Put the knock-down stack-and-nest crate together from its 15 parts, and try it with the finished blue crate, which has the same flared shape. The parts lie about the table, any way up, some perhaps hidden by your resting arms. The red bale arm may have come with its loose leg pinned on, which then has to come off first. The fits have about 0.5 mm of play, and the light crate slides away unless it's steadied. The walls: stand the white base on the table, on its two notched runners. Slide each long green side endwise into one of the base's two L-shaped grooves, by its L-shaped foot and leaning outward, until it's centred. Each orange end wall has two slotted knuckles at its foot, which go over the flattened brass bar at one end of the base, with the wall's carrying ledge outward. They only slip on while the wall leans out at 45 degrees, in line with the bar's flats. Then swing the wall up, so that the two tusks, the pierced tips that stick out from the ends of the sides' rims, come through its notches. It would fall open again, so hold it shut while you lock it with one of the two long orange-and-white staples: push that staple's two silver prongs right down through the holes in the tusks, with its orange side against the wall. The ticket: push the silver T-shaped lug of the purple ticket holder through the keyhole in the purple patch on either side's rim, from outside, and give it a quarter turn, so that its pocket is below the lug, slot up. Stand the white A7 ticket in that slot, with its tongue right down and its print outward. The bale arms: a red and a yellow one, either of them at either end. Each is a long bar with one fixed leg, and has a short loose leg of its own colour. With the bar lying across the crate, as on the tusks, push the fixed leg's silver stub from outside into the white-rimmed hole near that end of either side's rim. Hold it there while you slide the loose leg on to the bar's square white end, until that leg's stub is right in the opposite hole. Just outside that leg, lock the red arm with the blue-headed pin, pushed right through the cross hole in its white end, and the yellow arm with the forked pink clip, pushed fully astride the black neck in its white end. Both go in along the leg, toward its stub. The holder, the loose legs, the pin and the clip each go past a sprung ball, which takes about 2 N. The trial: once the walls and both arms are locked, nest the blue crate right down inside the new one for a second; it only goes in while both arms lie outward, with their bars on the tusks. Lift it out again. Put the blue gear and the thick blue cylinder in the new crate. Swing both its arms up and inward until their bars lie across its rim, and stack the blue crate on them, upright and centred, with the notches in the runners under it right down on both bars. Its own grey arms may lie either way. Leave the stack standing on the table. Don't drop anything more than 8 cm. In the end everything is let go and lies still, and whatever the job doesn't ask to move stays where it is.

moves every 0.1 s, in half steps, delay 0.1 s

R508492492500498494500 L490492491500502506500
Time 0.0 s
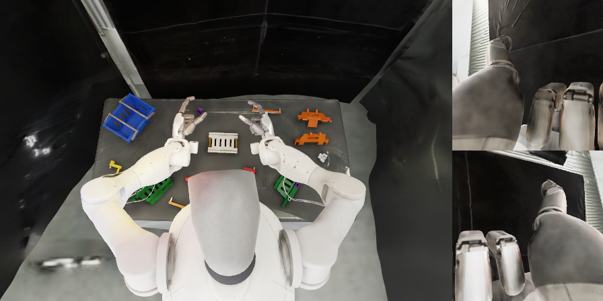C571 R520756385411490545464453419095e601722290 L475745383583487555452533581094e401713286

R519484485503496490500 L481486483499504512500
R531474480503494484500 L469478476499504518500
R534470472503492480500 L466472470499504522500e454470459
R538468472505492480500e544466467 L462470470501504522500e455470453
R538470472503492480500e542466464 L460476468499506522500
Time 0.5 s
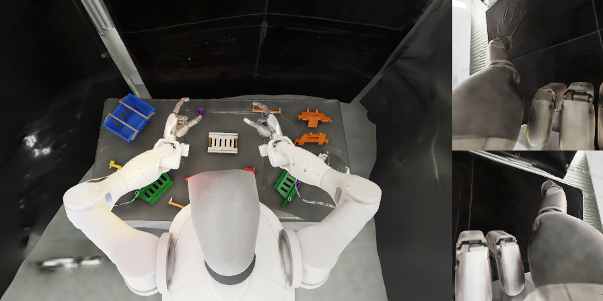C571 R527749378408502539463462415095e610714284 L468739376586502551451526583094e392705279

R540472472503492480500 L458474469499506524500
R542470474503492478500 L456476471498506526500
R557482477506488468491 L440488472498510536492
R571490480508484460491 L423500475497512544492
R587498481507480452488 L409508479497512552489
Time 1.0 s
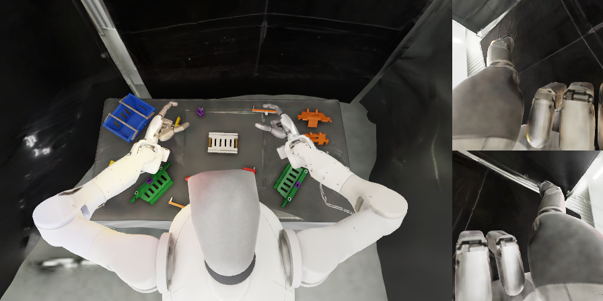C571 R541744371408527528465476409087e620703274 L453735368586530542453512587087e383692266

R597502482509478446492 L403512478499514558492
R601502484511478445489 L399514478498514560489
R599504484509476444492 L399516478496516560492
R599504484509478444490 L401514478496516560489
R597504484509478444492 L401516478496514560492
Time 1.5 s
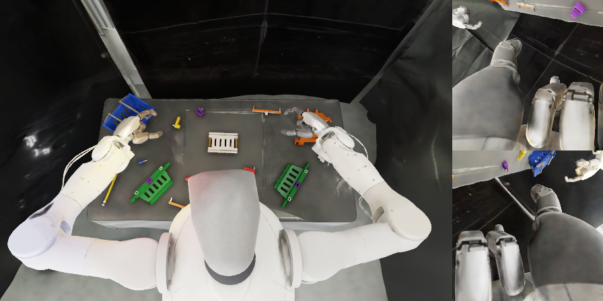C571 R567746365430570513481500402065e625696263 L427740361560575528467491594064e379685252

R593504484509478446500 L405514478497514556500
R589502485509478450500 L411512479497514552500
R571502488506484460500 L431510484497512542500
R553500491506488470500 L449508489498508532500
R534500494503492480500 L468506492501506520500
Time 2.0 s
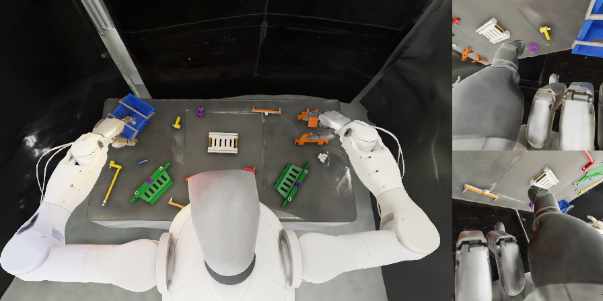C571 R587747362461592509501510401061e626694257 L407744356526594521484483597061e378684246

R520500497503496488500 L480502495501504512500
R514500497502496492500 L486502497500502508500
R510500499 L492500498500502506500
R506500500 L496500500
hold
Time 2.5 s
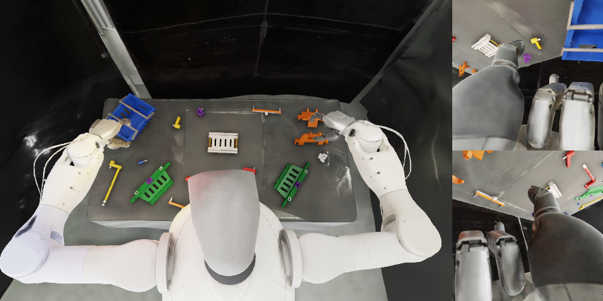C571 R591747361469595509506512401061e627693256 L402745355517596520488481598061e378684245

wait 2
L503512488496494498494
L503522478492488496494
L504542462487480491491
L507558448483474487494
L506572436479468485492
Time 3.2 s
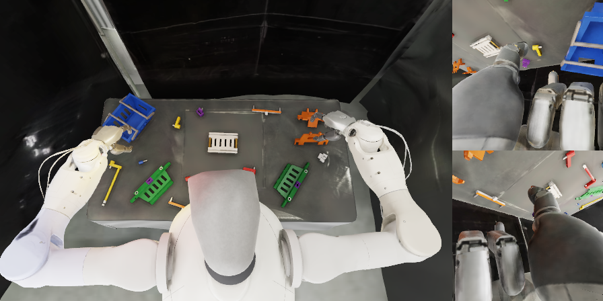C571 R592747361469595510506512401061e627693256 L404753347521597514473492596049e378684242

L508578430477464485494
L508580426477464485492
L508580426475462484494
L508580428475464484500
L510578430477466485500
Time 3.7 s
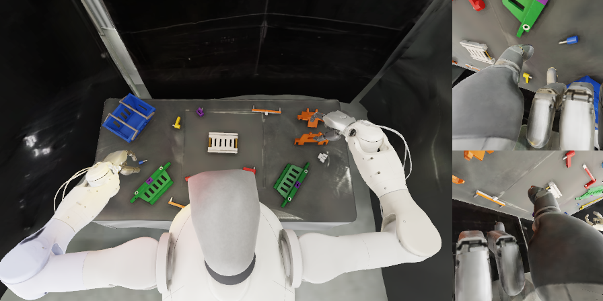C571 R592747361469595510506512401061e627693256 L406775328533594501443519580036e378684238

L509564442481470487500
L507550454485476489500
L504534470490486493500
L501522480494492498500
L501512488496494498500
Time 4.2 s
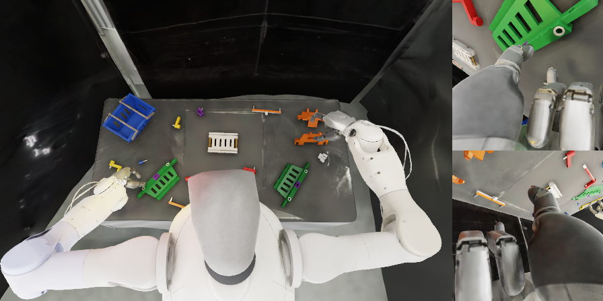C571 R592747361469595510506512401061e627693256 L408787317541591497431533564036e378685239

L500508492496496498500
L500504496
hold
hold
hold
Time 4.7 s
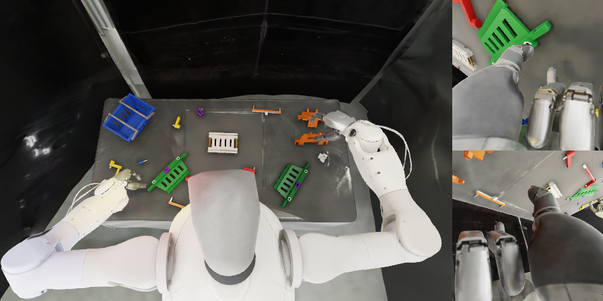C571 R592747361469595510506512401061e627693256 L408788316542591496430535563036e378685241

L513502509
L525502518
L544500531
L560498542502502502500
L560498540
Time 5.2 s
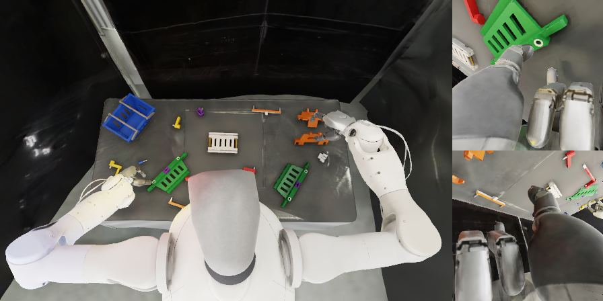C571 R592747361469595510506512401061e627693256 L416789322541591496430534563036e378687247

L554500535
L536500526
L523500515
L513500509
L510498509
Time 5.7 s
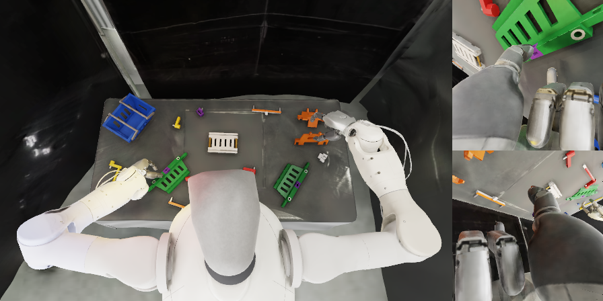C571 R592747361469595510506512401061e627693256 L425789328541591496430534563036e379689256

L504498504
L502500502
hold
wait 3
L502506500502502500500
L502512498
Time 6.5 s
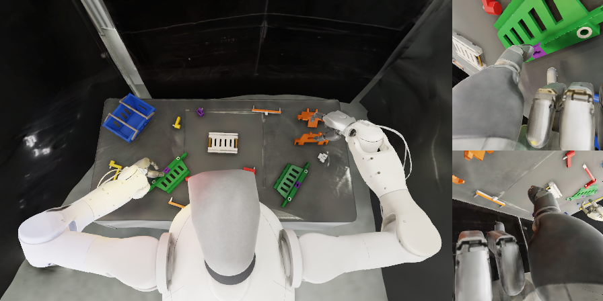C571 R592747361469595510506512401061e627693256 L426789329541591497430533564036e380690257

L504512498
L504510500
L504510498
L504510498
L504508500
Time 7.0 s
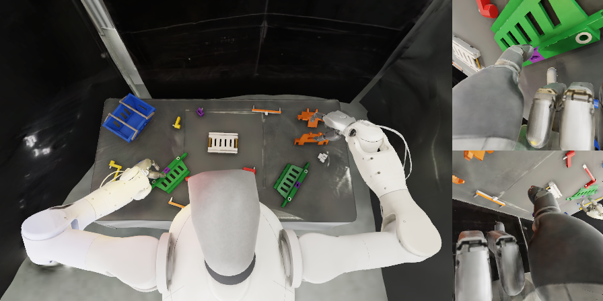C571 R592747361469595510506512401061e627693256 L427792328541591497431533564036e380691259

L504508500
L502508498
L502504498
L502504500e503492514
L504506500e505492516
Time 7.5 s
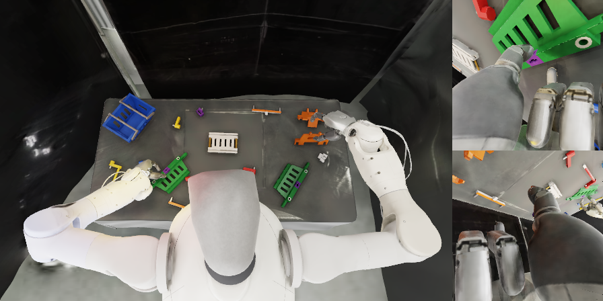C571 R592747361469595510506512401061e627693256 L427794327541591496431534564036e381691260

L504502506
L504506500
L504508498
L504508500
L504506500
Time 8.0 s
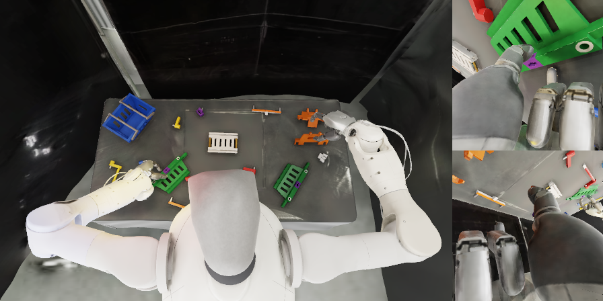C571 R592747361469595510506512401061e627693256 L428795328541591497431533564036e381691263

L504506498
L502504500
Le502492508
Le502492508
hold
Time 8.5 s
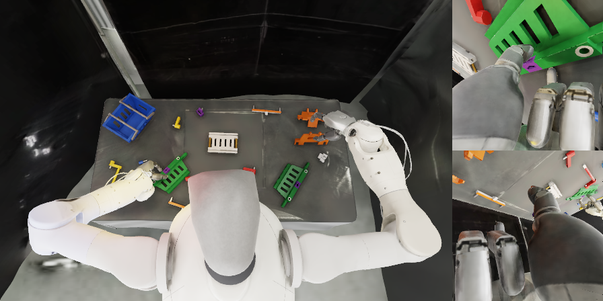C571 R592747361469595510506512401061e627693256 L428796328541591497431533564036e382691264

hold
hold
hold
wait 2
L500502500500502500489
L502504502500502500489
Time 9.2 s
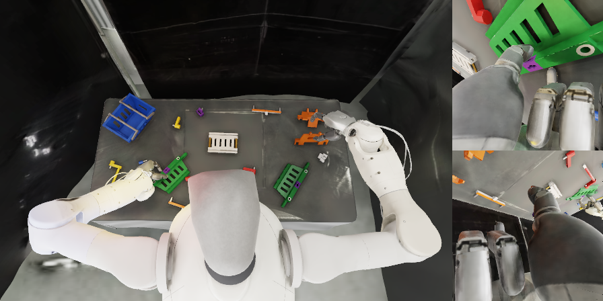C571 R592747361469595510506512401061e627693256 L428796328541591497431533564029e382690265

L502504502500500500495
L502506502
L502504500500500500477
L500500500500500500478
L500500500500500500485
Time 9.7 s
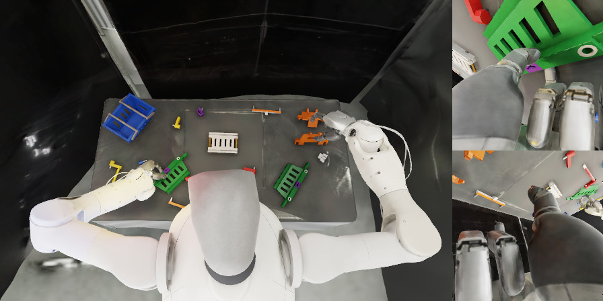C571 R592747361469595510506512401061e627693256 L429797329541591497431533564018e382691265

L500500500500500500485
L500500500500500500485
L500488500
L500476500
L498472500e496480494
L498482500e500482500
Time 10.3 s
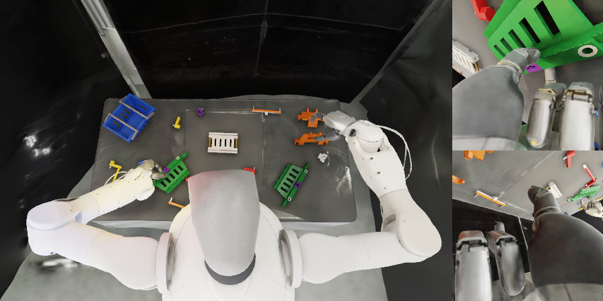C571 R592747361469595510506512401061e627693256 L429794328541591496431534564018e381689264

L502480506
L502476500
L498472500
L498482502
L500494502
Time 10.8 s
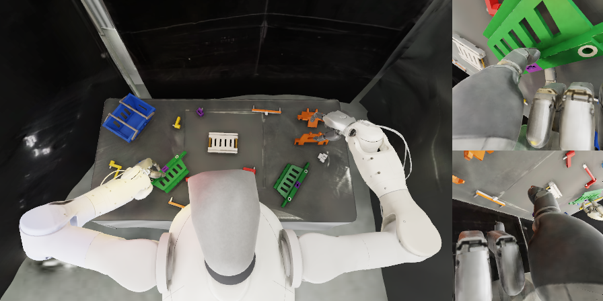C571 R592747361469595510506512401061e627693256 L429788328541591497431533564018e381686261

hold
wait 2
L510492505496496498490
L520482507494490494490
L537468514491482485490
L551458519485474481490
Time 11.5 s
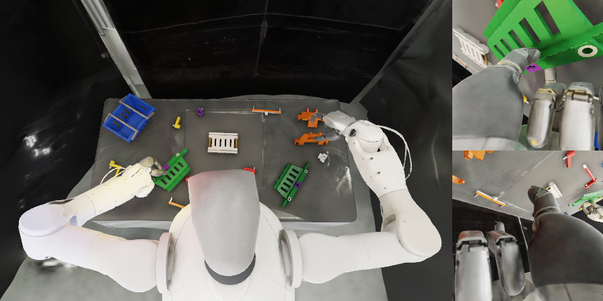C571 R592747361469595510506512401061e627693256 L432785329545589496429539559018e382684263

L570442528481468477490e536430574
L582428535480462473490
R488492497504498500494 L588424535478460473490
R476486495506496504494 L590426533476458470490e547442553
R456476491513492509492 L590426535476458470490
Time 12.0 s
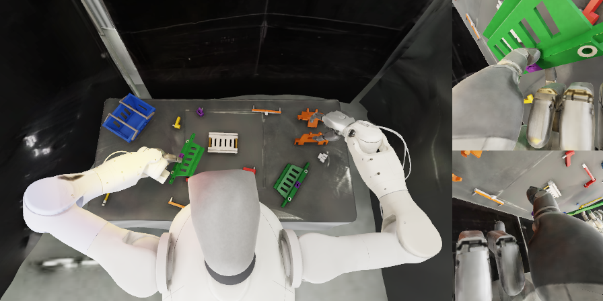C571 R589746360468594511507514401055e627693255 L455766338570572500429569515018e391670279

R439466486519490511494 L590428533476458470490
R421458483523490515492 L588428531476456470490
R409450481527486520494 L588428531476456470490e536476530
R403448478527486520492 L588428531476458470490e534484528
R401448478529486520494 L590428533476458470490
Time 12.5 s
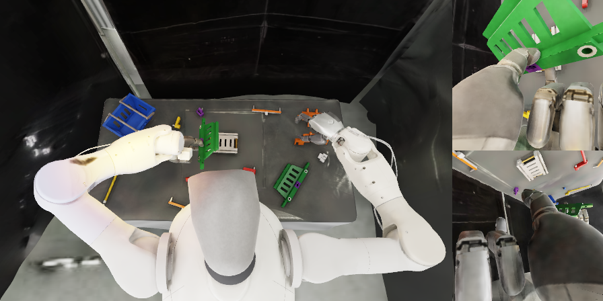C571 R566733356452583528514539409038e627693251 L480746347584551519456585471018e401663288

R401448478529484520500 L590428531474456468490
R401448478527484520500 L588430529474456468490
R399448480529486520500 L579438527478462473490e536490526
R399448480529486520500 L571444524479466477490e541478522
R407454480525486518500 L557454521485474483490
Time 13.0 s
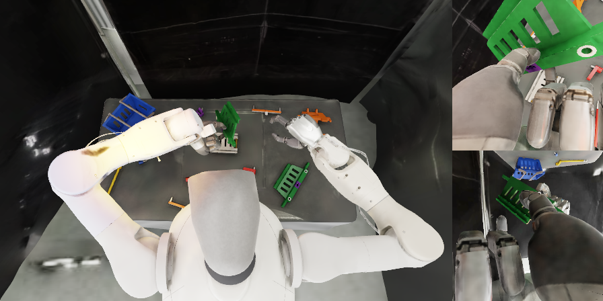C571 R539718350433562541516566426036e627694255 L503727355584534543498581441018e408662295

R415460483523486515500 L541470512489482487490
R430476492517490513500 L526480508492488492490
R444492499511494509500 L516488505496492494490e524464499
R460504506504496504500 L510494505498494496490e526456498
R471510510 L510490505498496498490
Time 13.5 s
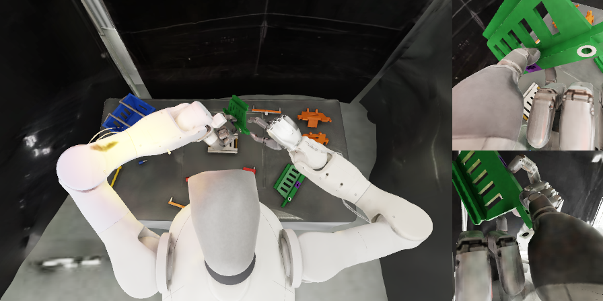C571 R523712348424549543514577438036e624695265 L509723357581530550511576436018e414659297

R482510507 L506494500
R486512501 L506494498
R492512498 L508494498e512480497
R496510496 L508492498e512480497
R498508496 L508490498
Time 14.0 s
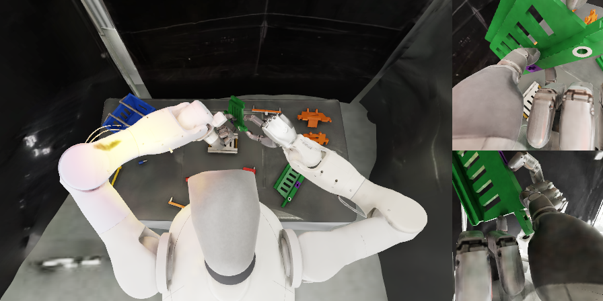C571 R520712350423547544512578438036e623696270 L509723358580532551511576436018e416655297

R498510498 L508490498
R496510498 L508490498
R496510496 L508492498
R498510496 L508492498
R498510498 L508490498
R496510498 L508490498
R496510496 L508492498
R498510496 L508492498
R498510498 L508490500
R498510498 L508490500
R490514499496498494500 L508492498
R484518501495498490500 L508492498
R484520499493498488500 L510490499
R486522499493498490500 L510488499
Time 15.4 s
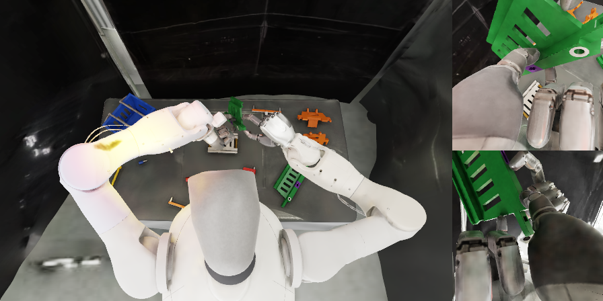C571 R518712351425550543515577438036e622696271 L508724358579533551511576435018e416655296

R484526499493498490500 L512488499
R488526497492498492500 L512486499502502494490
R488528497494498492500 L512486499502502494490
R486528499492496492500 L514484499502502494490
R484530499492496492500 L514484499500502494490
